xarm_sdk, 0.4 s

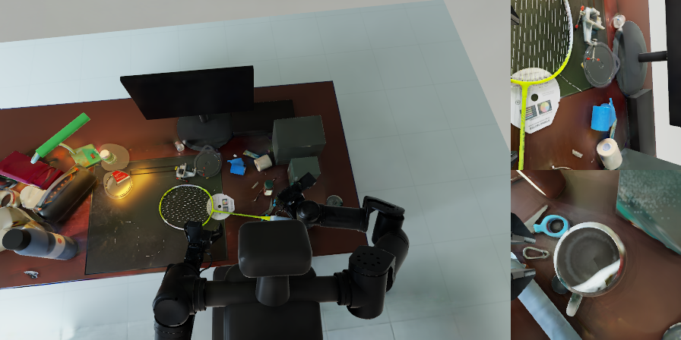R 311 -95 83, 1 0 -100, -79 -61 0, 26. L 254 221 131, 81 -13 -57, -15 -99 2, 107. Camera 28 37 1344, 33 -1 -94, -4 -100 0
right.set_servo_cartesian([311.0, -95.5, 82.5, -179.8, -0.4, -52.1])
right.set_gripper_position(207)
left.set_servo_cartesian([254.3, 221.3, 131.3, 177.7, -55.0, -6.6])
left.set_gripper_position(850)

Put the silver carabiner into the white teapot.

right.set_servo_cartesian([307.9, -93.4, 83.3, -180.0, 0.3, -57.1])
right.set_gripper_position(227)
